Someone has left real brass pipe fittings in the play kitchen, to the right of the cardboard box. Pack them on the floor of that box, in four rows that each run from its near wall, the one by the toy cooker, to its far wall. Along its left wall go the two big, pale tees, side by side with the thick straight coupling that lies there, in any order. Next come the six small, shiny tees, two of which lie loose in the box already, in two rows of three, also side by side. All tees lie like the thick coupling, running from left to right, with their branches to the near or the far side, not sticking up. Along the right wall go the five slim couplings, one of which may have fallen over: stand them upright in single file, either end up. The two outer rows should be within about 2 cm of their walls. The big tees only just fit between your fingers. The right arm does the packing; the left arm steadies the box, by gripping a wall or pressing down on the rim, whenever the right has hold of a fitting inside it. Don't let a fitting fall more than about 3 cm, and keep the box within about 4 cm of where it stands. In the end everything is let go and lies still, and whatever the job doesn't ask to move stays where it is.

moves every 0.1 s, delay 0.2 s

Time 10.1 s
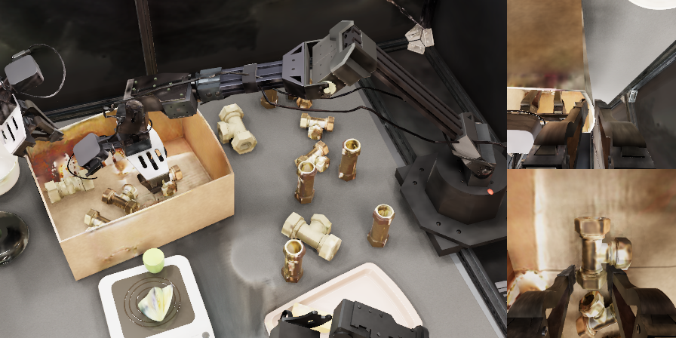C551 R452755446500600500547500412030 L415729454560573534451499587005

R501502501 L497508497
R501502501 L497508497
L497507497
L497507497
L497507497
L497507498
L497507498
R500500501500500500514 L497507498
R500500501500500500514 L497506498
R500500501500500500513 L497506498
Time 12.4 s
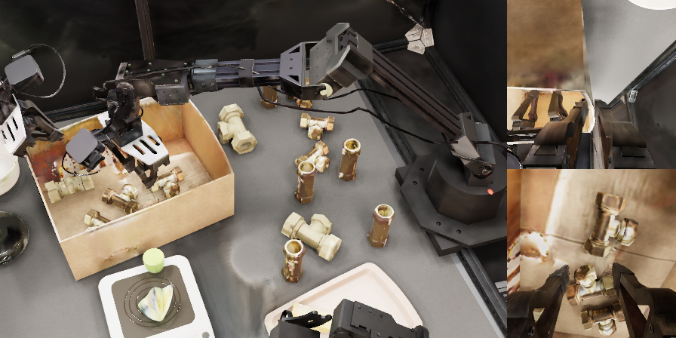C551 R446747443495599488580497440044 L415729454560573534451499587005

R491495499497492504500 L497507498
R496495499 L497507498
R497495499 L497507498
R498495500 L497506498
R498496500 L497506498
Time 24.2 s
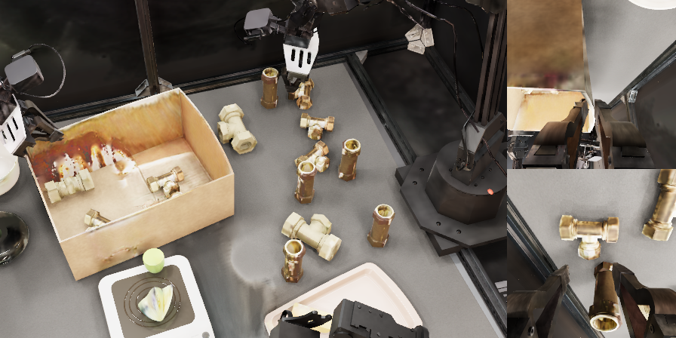C551 R515745506482598511491510401044 L415729454560573534451499587005

L497506498
L497506498
L497506498
L497507498
L497507498
R500510502 L497506498
R500520504 L497506498
R500526504 L497506498
R500527503 L497507498
R499517502 L497507498
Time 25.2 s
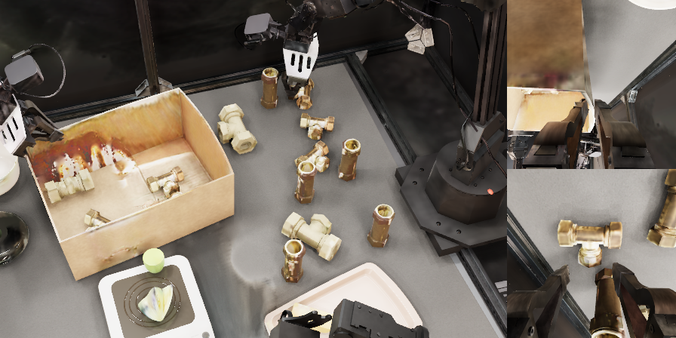C551 R515751507482598511491509401044 L415729454560573534451500587005

R499508501 L497507498
R500502500 L497506498
L497506498
L497506498
L497507498
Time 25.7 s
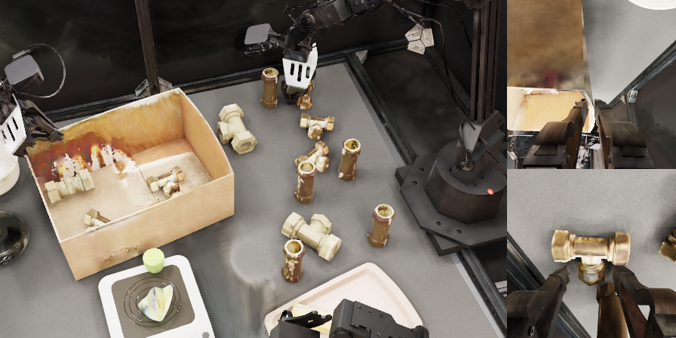C551 R515755507482598511491509401044 L415729454560573534451500587005

R499500500501500500460 L497507498
R500500500500500500460 L497507498
R499499500500500500469 L497506498
R499500499500500500482 L497506498
R499500499500500500482 L497506498
R499500499500500500482 L497507498
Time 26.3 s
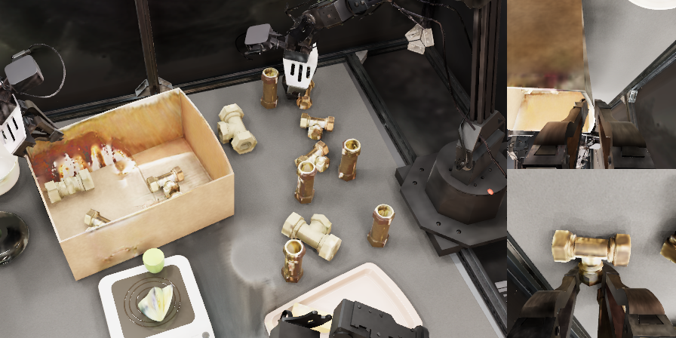C551 R516755507482598511491509401018 L415729454560573534451500587005

R500499499 L497507498
R500498500 L497507498
R500491499 L497506498
R500484499 L497506498
R498473501 L497506498
R497465503 L497507498
R495467504 L497507498
R495472504502500502490 L497506498
R494481504502500502490 L497506498
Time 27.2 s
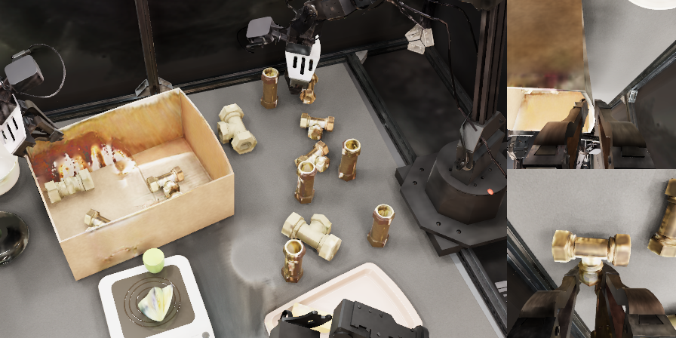C551 R517747507484598509491508401018 L415729454560573534451500587005

R494486504502500502490 L497506498
R494490503502500502490 L497507498
R494490503502500502490 L497507498
R495491504502500502490 L497506498
R494491504502500503490 L497506498
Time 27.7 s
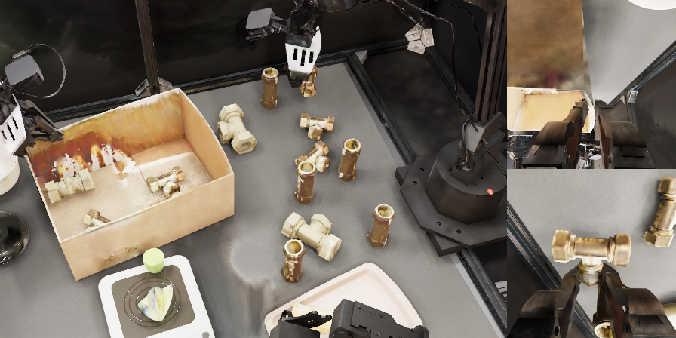C551 R517746507484598509491508401018 L415729454560573534451500587005

R496493503 L497506498
R497496502 L497507498
R498498501 L497507498
L497507498
L497506498
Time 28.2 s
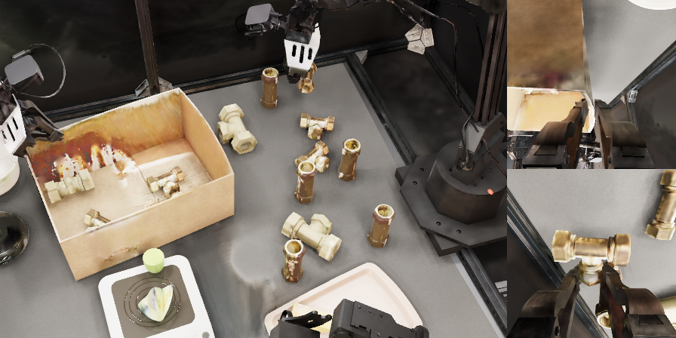C551 R516743508482598511490509401018 L415729454560573534451500587005

L497506498
L497506498
R501487500 L497507498
R500475500500501499490 L497507498
R498456498500507499490 L497507498
R496442497499514499490 L497506498
R485441489499518499490 L497506498
R475447483499519498490 L497506498
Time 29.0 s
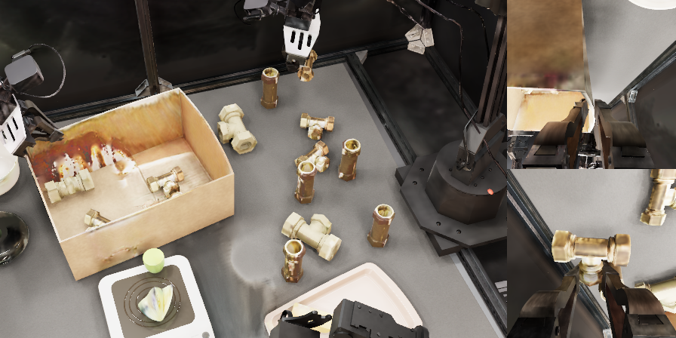C551 R514727507484598512478509403018 L415729454560573534451500587005

R460465473499519498490 L497507498
R449477467500520498490 L497507498
R441492463500522497490 L497507498
R438499461500523497490 L497506498
R436503460500523497490 L497506498
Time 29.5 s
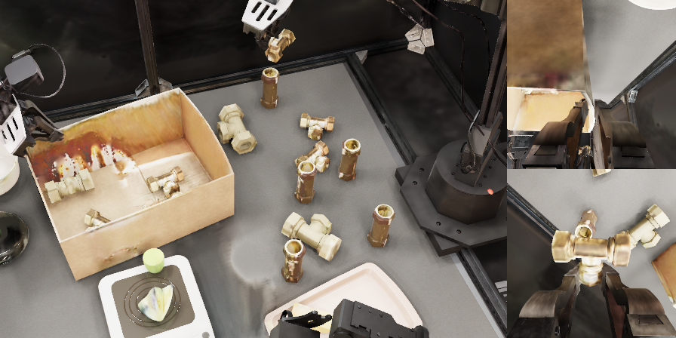C551 R497713495488598515450507414018 L415729454560573534451500587005

R436503461501524498490 L497506498
R437504461502524498490 L497507498
R437504460502524498490 L497507498
R441513464502521498490 L497507498
R446521467502518498490 L497506498
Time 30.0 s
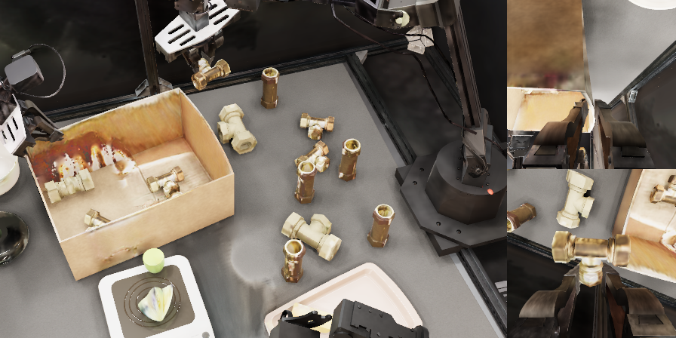C551 R466714474496598519419508442018 L415729454560573534451500587005

R459537475502511499490 L497506498
R469549481502506499490 L497506498
R482560490502503499490 L497507498
R490567497 L497507498
R497563502 L497507498
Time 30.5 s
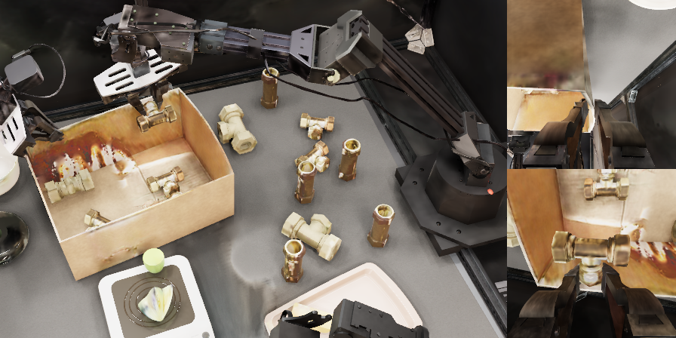C551 R451730464499598520412509452018 L415729454560573534451500587005

R501558503 L497506498
R502542505 L497506498
R503531506 L497506498
R503521506 L497507498
R504516506 L497507498
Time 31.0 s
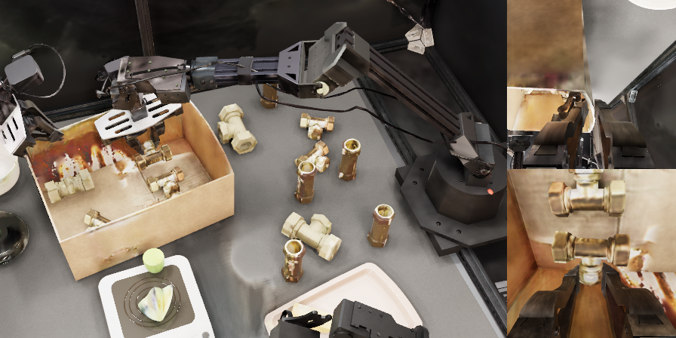C551 R449750463499598520412509452018 L415729454560573534451500587005

R504510506 L497507498
R505507506 L497506498
R505505506 L497506498
R505505506 L497506498
R505505506 L497507498
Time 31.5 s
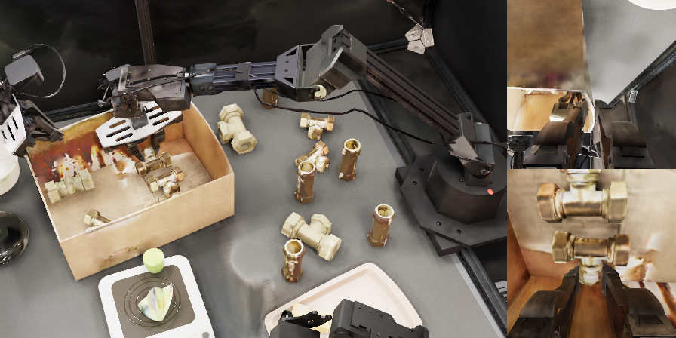C551 R449753463499598520413509452018 L415729454560573534451500587005

R505505506 L497507498
R504503506 L497507498
R502502503 L497506498
R501501502 L497506498
L497506498
L497507498
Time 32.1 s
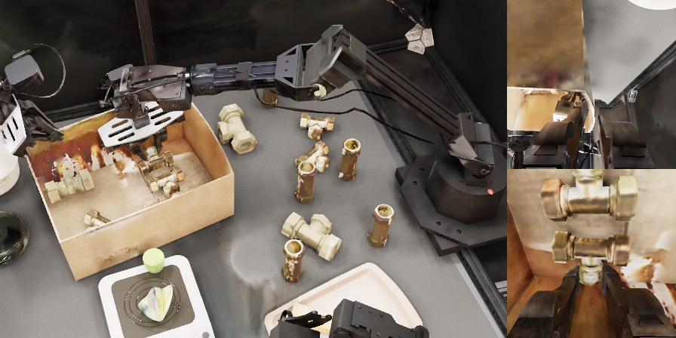C551 R450754465500598521412510453018 L415729454560573534451500587005

L497507498
L497507498
R500501500500500500522 L497506498
R500501500500500500523 L497506498
R500501500500500500519 L497506498
L497507498
L497507498
L497507498
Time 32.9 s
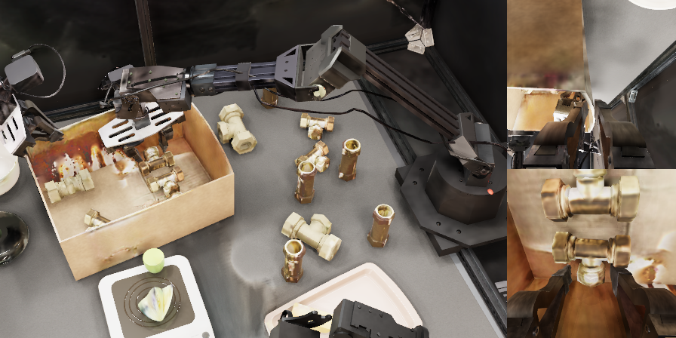C551 R450755465501598521412511453040 L415729454560573534451500587005

L497506498
R499488499 L497506498
R498476499 L497506498
R498455499 L497507498
R497437500 L497507498
R501424500500499503505 L497506498
R505419501500500504505 L497506498
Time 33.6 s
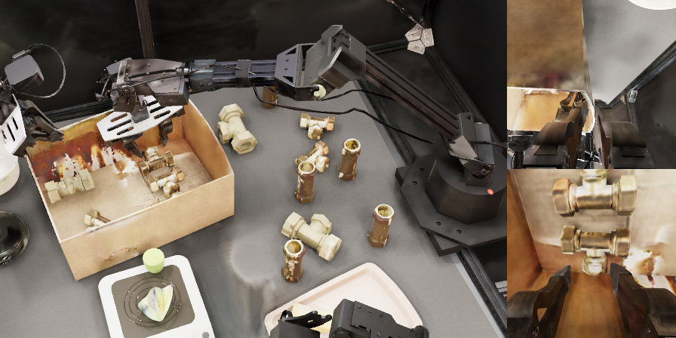C551 R450746465503598521412513455040 L415729454560573534451500587005

R517431502501503504500 L497506498
R527443504502506504500 L497507498
R544464507503510504500 L497507498
R556480510504513504500 L497507498
R565495513505515504500 L497506498
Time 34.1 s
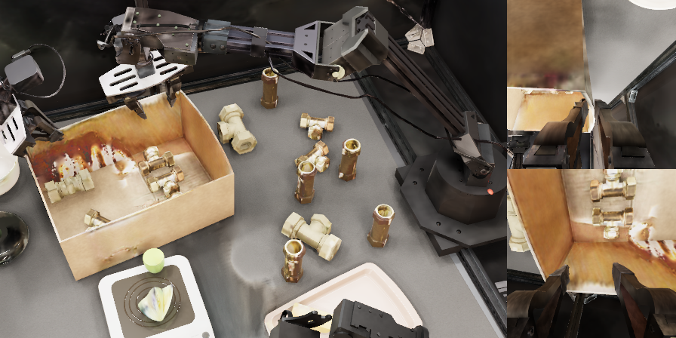C551 R459722466503597522409511461044 L415729454560573534451500587005

R570504515505516504500 L497506498
R572509515505516503500 L497506498
R572512515505516503500 L497507498
R572517515506516503500 L497507498
R571522514506516504500 L497507498
